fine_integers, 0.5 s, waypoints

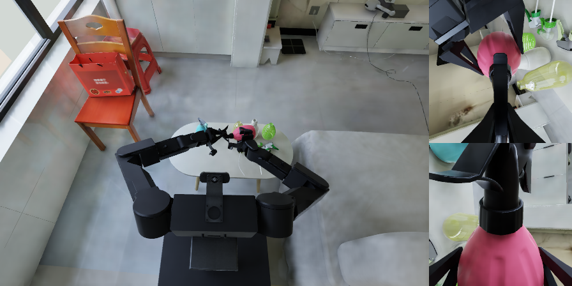R 497 -136 216, 88 31 -37, 41 -8 91, 80. L 481 -36 244, 40 -88 -26, 4 30 -95, 11. Camera -168 -9 1261, 50 1 -86, 1 -100 -1
49709,-13609,21615,14658,16740,13209,7973,48142,-3582,24443,-2940,22282,-16549,1137

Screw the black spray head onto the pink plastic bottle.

49492,-13235,21615,14668,16791,13331,6228,47757,-3869,25196,1725,21062,-14195,0
